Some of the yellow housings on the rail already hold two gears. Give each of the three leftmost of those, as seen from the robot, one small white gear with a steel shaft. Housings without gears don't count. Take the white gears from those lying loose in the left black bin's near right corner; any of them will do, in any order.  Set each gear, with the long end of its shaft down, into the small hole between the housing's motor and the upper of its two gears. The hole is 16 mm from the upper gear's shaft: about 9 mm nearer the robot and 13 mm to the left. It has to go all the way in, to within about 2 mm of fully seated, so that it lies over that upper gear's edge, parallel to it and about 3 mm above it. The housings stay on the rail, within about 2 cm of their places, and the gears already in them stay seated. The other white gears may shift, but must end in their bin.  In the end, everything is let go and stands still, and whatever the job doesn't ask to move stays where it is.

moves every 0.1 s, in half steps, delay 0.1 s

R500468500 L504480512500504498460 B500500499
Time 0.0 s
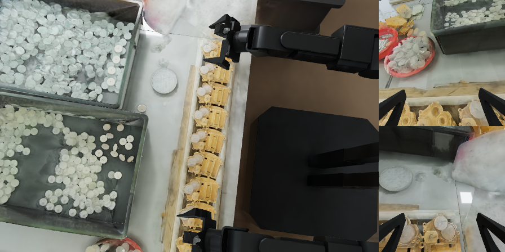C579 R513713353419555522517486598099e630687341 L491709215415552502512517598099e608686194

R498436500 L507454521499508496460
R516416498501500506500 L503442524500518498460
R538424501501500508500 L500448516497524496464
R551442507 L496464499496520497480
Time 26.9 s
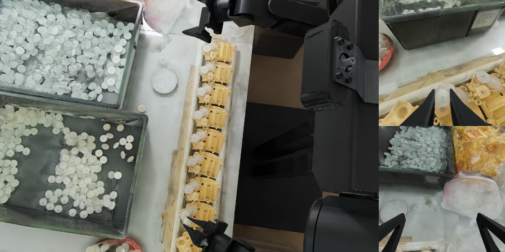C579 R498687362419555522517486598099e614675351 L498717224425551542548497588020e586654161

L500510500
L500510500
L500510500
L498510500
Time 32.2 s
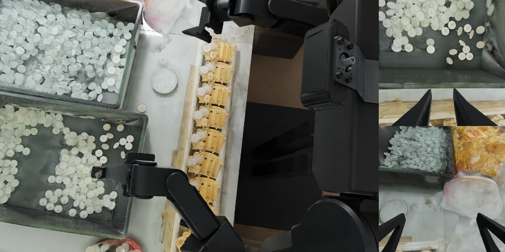C579 R498687362419555522517486598099e614675351 L461701255472595511505490599029e516673194

L455510526489494481500
L456518534500490482500
L464540535503488473500
L471536524501488478500e459482540
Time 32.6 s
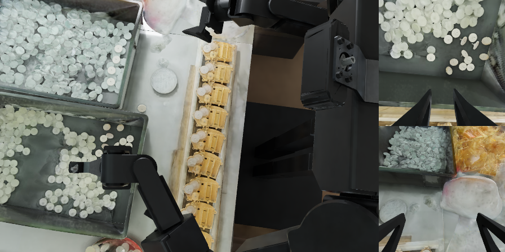C579 R498687362419555522517486598099e614675351 L454706262488599507498493600029e497662197

L462530519502486482500e458476536
L461532513500488482500
L474538505498488484500
L486534516502492488500
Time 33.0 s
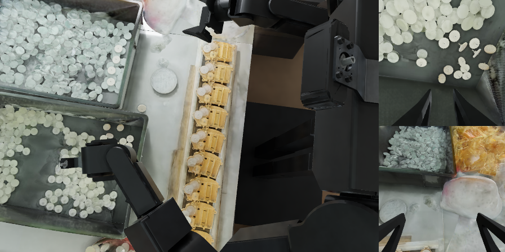C579 R498687362419555522517486598099e614675351 L447713265500600506488494599029e491660205

L488530514502494488500e479484521
L489528511503492490500e474478518
L486518498
L501516504
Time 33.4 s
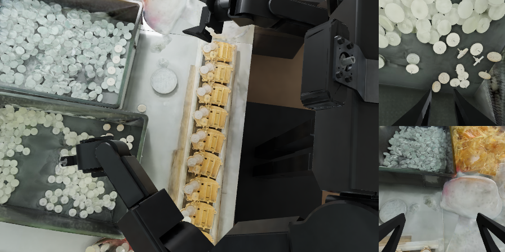C579 R498687362419555522517486598099e614675351 L445718267505600508485493599029e489659209

L505516507
L509516509e494494503
L509516507e492492501
L501514496
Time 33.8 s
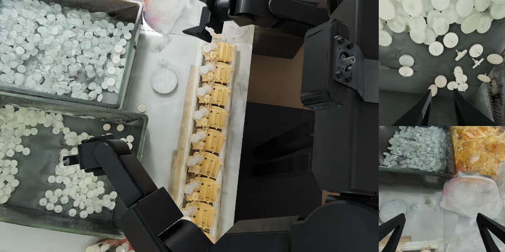C579 R498687362419555522517486598099e614675351 L448722270507599509486492599029e489659210

L494506497
L497506496
L500506500
Le494494499
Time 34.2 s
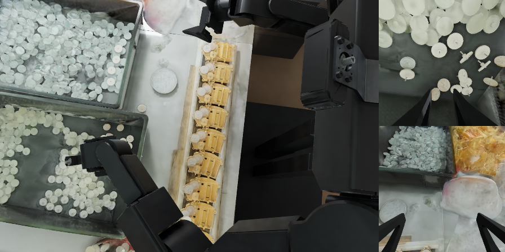C579 R498687362419555522517486598099e614675351 L447723268505600508485493599029e488658210

Le494492499
L498496498
L494494499
L496496499
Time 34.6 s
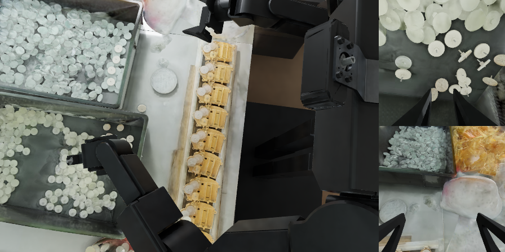C579 R498687362419555522517486598099e614675351 L447724269506599509485492599029e488658210

L498496498
L498496500
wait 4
L502508500
L504514499
L508522499
L510524499
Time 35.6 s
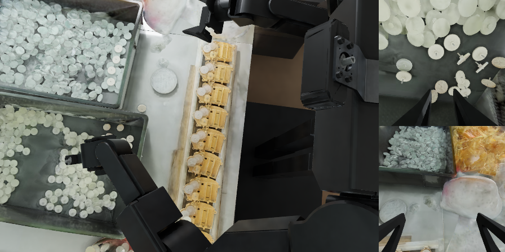C579 R498687362419555522517486598099e614675351 L446724269504600509486492599029e488658210

L514528496
L514526498
L513524504
L513522506
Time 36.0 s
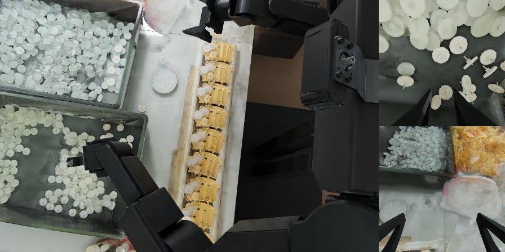C579 R498687362419555522517486598099e614675351 L446727268503600508485493599029e489659211

L515522510
L515524508
L513518506
L513514506
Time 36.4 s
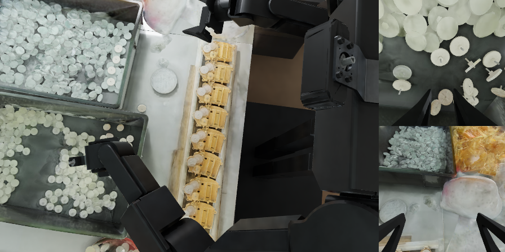C579 R498687362419555522517486598099e614675351 L447730268504600508485493599029e490660211

L511510505
L511508507
L511508507
L511508507
L509508505
L504504501
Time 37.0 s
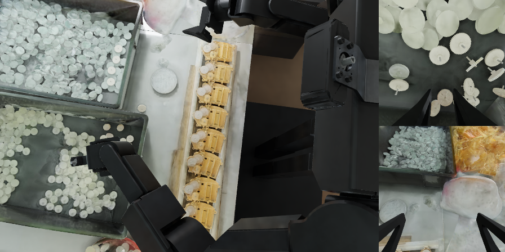C579 R498687362419555522517486598099e614675351 L448730269505600508485492599029e490661212

L502502500
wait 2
L502502502
L503502504
L503502504
L503502504
hold
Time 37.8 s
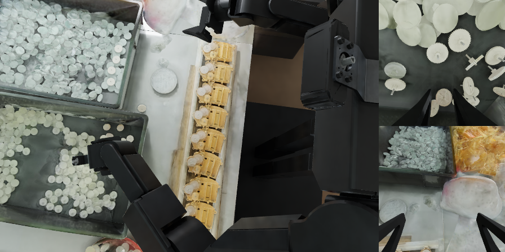C579 R498687362419555522517486598099e614675351 L448731270505599509485492599029e490661212

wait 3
L500502502500500500495
L500502502500500500495
L500502500500500500492
L500500500500500500492
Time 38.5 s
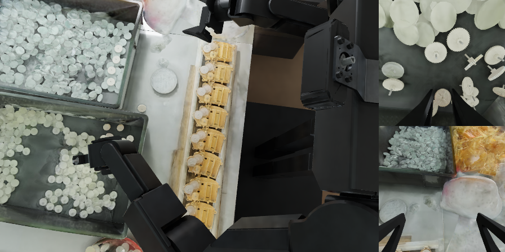C579 R498687362419555522517486598099e614675351 L449731270505599509485492599023e490661212

L500500498500500500492
L500500498500500500492
L500500498500500500495
L500500498500500500495
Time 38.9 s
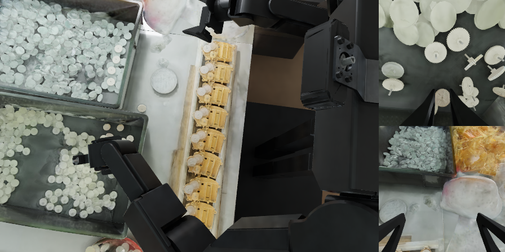C579 R498687362419555522517486598099e614675351 L449731270505599509485492599019e490661212

L500500498500500500506
hold
hold
hold
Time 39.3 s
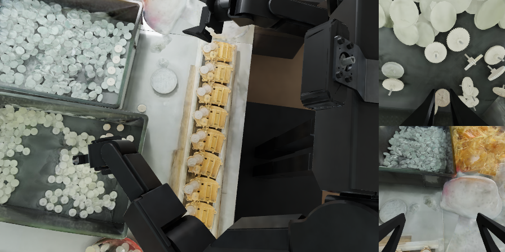C579 R498687362419555522517486598099e614675351 L449731270505599509485492599019e490661212

L500482500
L500464500
L504428499498510512500
L503402490495516527500
L508384487497524535500
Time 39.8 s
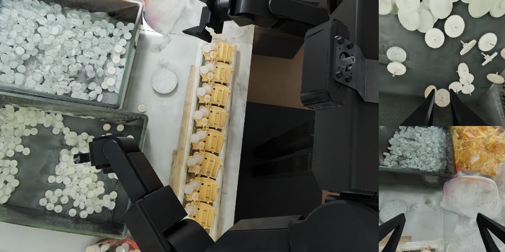C579 R498687362420555522517486598099e614675351 L451721269501600507487494599019e489658208

L519382493499526534500
L533388492499528536500
L545396486501528536500
L562432478500526528500
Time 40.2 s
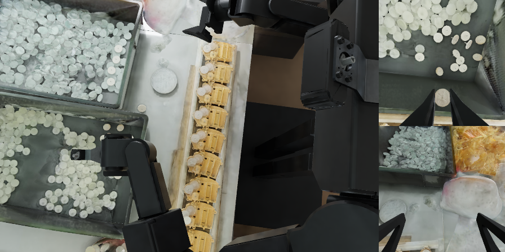C579 R498687362420555522517486598099e614675351 L456701266479598506503495600020e487651198

L567462475501522524500e512482452
L569482473501518522500
L572494468501518520500
L579506469502520518500
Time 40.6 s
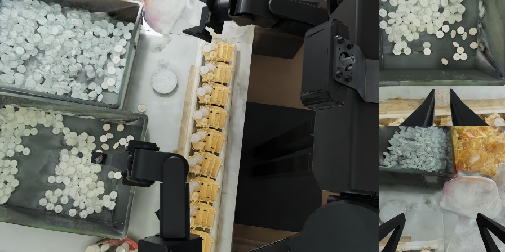C579 R498687362420555522517486598099e614675351 L467696261463592510516496599020e490649189

L576508468502518518500
L576512466502516516500
L574516468502516518500e584542447
L574520466502514516500e599544442
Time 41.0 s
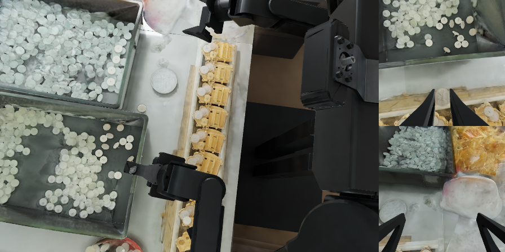C579 R498687362420555522517486598099e614675351 L479697255448584517528498596020e501653180

L580530463503512510500
L564516463504514518500
L559512462504512518500
L562518464504510516500e591496443
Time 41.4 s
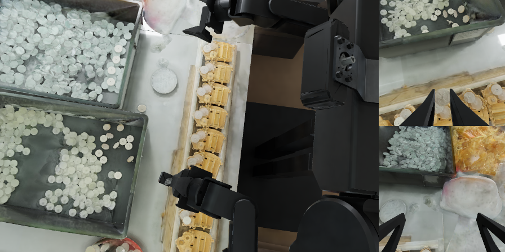C579 R498687362420555522517486598099e614675351 L494702249443578525537498593020e519658169

L553514471504510514500e578492453
L541512472501506510500
L527508478501506510500
L520506481501506508500
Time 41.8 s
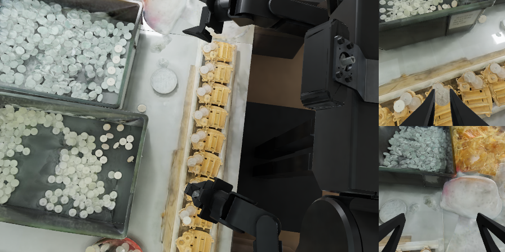C579 R498687362419555522517486598099e614675351 L502704246437571532543498590020e531657162

L518510483
L508510487498502502500
L503512492
L506520485496502503500
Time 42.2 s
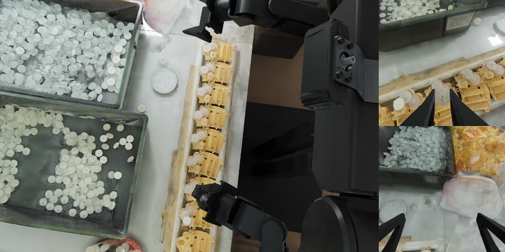C579 R498687362419555522517486598099e614675351 L505705245437569534545497589020e534656160

L504520483
L506520483498502502500
L504518485
L502514484
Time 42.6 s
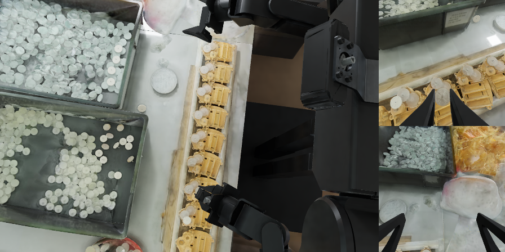C579 R498687362419555522517486598099e614675351 L507708244436568535546498589020e536655159

L499508490
L499504492
L499504492
L499504492
L499504492
L499504494
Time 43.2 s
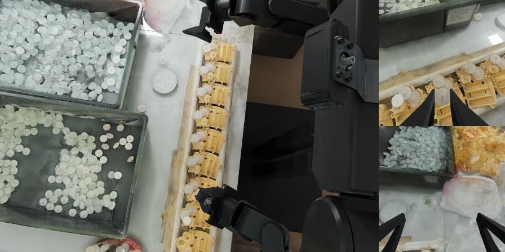C579 R498687362419555522517486598099e614675351 L506708243436568535546498589020e536655158

L499502496
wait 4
L494510499501500504500
L489518495499502504500
L489524493
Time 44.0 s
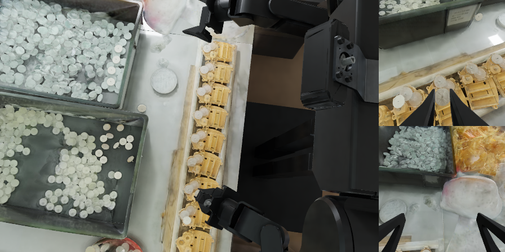C579 R498687362419555522517486598099e614675351 L506710242435567535547499588020e536654158

L488518498
L486514500
L488512504
L487510506
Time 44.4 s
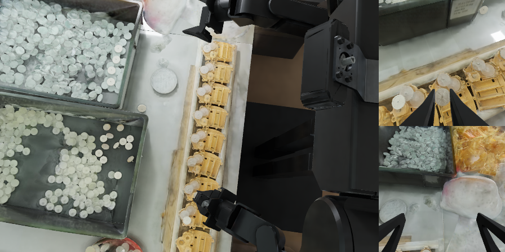C579 R498687362419555522517486598099e614675351 L505714241436568534547501588020e536654158

L489506508
L487504508
L487506510
L489502511
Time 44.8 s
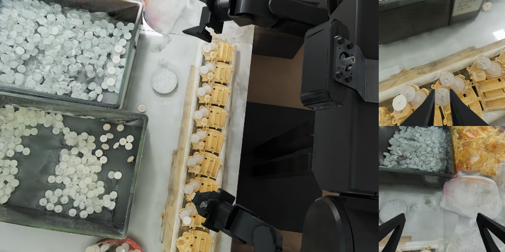C579 R498687362419555522517486598099e614675351 L504716240436569533547501588020e536654158

L491498511
L494496515
L494496513
L494496513
L494496513
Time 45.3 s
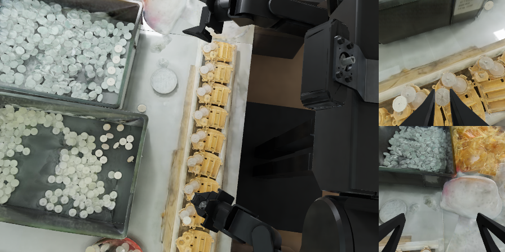C579 R498687362419555522517486598099e614675351 L504716240435569533547501588020e536654158

L495496511
L497498504
hold
hold
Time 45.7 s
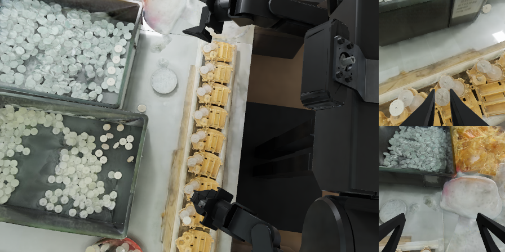C579 R498687362419555522517486598099e614675351 L503716241435568534547501588020e536655159

hold
L496504503
L494510503
L494514503
L494516501
L496514501
L496510501
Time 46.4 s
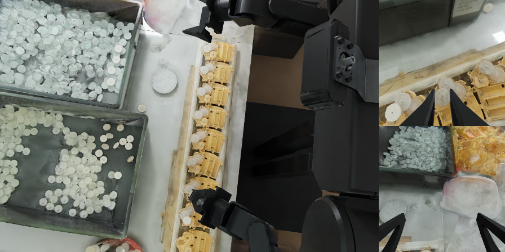C579 R498687362419555522517486598099e614675351 L502718242435568534547501588020e535656159

L496510501
L496510501
L496510501
L498510500
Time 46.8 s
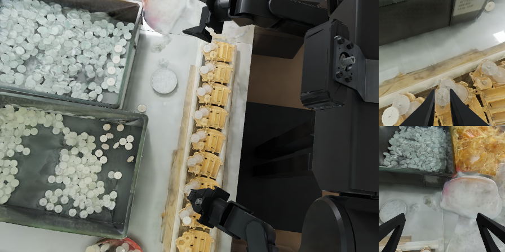C579 R498687362419555522517486598099e614675351 L501720242435568534547501588020e535656160

L498508500
L498504500
hold
hold
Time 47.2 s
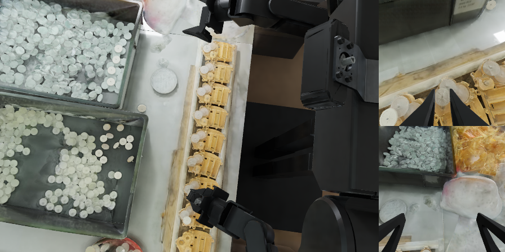C579 R498687362419555522517486598099e614675351 L501720242435568534547501588020e535657160

hold
L502504500
L502506500
L504508499
L506508499
L506510499
L506510499
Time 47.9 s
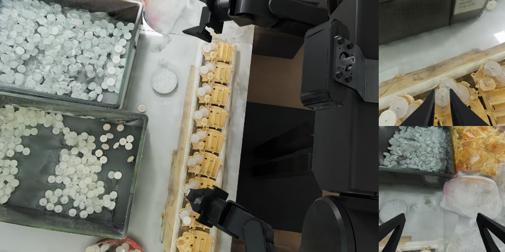C579 R498687362419555522517486598099e614675351 L500721242434567534547501588020e535657161

L506508499
L506504499
L506504499
L506504499
L506504499
L506504499
L506504499
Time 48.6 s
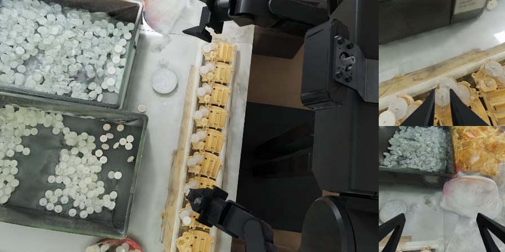C579 R498687362419555522517486598099e614675351 L500721242434567534547501588020e535657161

L504504499
L502504500
L502502500
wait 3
L502502500500500500514
L502500498500500500510
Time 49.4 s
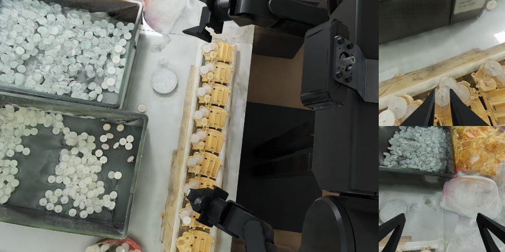C579 R498687362419555522517486598099e614675351 L501722242434567534547501588023e536657161

L500484498500500500506
L496464501
L464440519499506496500
L436426537498512488500
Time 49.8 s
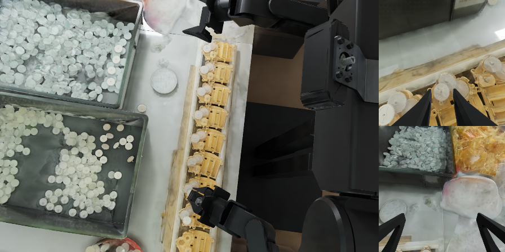C579 R498687362419555522517486598099e614675351 L503721243441574533547499588029e533656161

L408420538499514492500
L418432535499512494500
L429446529497510490500
L449460523499506494500
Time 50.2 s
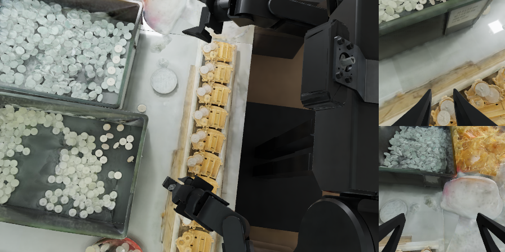C579 R498687362419555522517486598099e614675351 L490712249454582534555496584029e520652163

L439454526500508498500
L446462535496512488500
L421450541497512492500e443486528
L437464526498506498500e464492521
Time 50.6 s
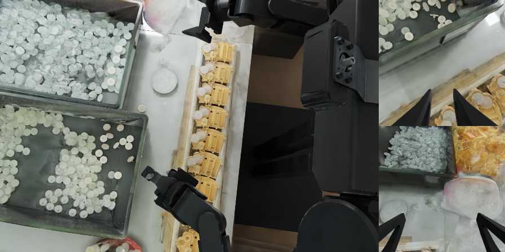C579 R498687362419555522517486598099e614675351 L482706254463586535560493580029e512649165

L436476520496502497500
L439486526492508487500
L412476538493510491500
L428478523496504499500
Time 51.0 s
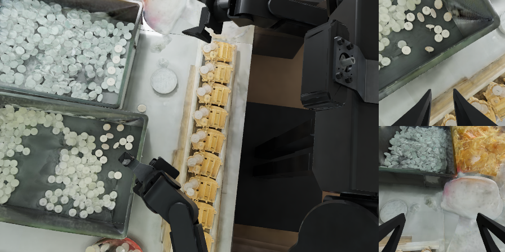C579 R498687362419555522517486598099e614675351 L471702261476591533565490575029e502647171

L434490519496504497500
L439500524492508487500
L414496535491508491500
L436494522494504497500
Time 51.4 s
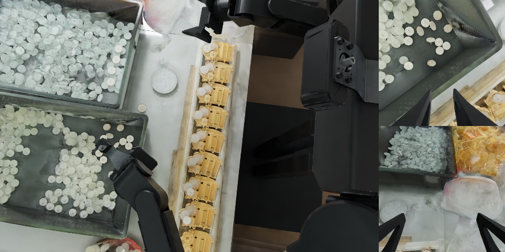C579 R498687362419555522517486598099e614675351 L460701267486594531569487571029e494645179

L443512513491502495500
L448530517490508487500e470500548
L444526519491504491500e470502550
L444530517491502491500
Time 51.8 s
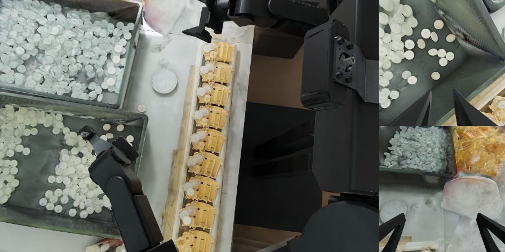C579 R498687362419555522517486598099e614675351 L452707271495596526572486568029e487644189

L445536513491506489500
L450528506491502495500
L464530503492500497500
L474532503493504495500
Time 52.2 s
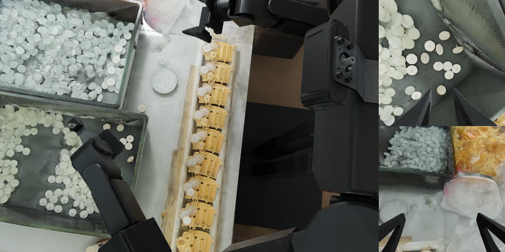C579 R498687362419555522517486598099e614675351 L446712274502597522574484565029e482644199

L469530508493502495500
L476512505
L484510500
L490514497
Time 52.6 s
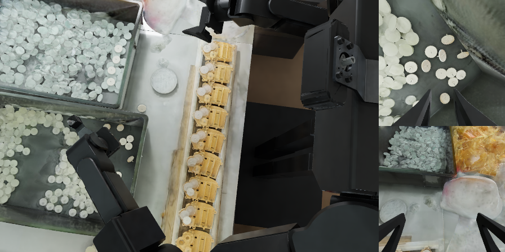C579 R498687362419555522517486598099e614675351 L443717275506598519574483565029e480644204

L492516501
L494510503
L496510503
L498514502
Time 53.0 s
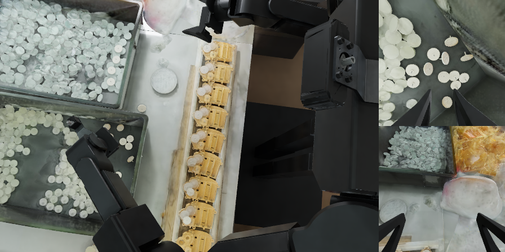C579 R498687362419555522517486598099e614675351 L442719276505598520574483565029e480645205

L500516502
L500514500
L498512500
L496508499
